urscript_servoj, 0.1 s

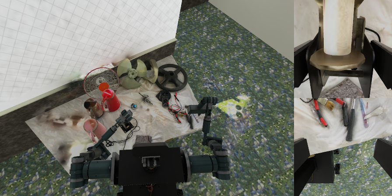R joints -69 74 101 -112 16 133 -3, 435 -415 244, 3 1 -100, -2 -100 -1, 80. L joints -106 -93 139 -99 -1 113 -87, 446 210 140, 13 11 -99, 62 -79 -1, 63. Camera -84 17 1506, 49 -2 -87, -5 -100 -1
servoj([-1.2124, 1.2956, 1.7644, -1.9596, 0.2831, 2.3221, -0.0577]) # right
rq_move(0) # right
servoj([-1.8573, -1.6309, 2.4288, -1.7336, -0.0109, 1.9649, -1.5159]) # left
rq_move(54) # left

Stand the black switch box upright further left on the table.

servoj([-1.8651, -1.6336, 2.4278, -1.7431, -0.0151, 1.9823, -1.5152]) # left
rq_move(1) # left
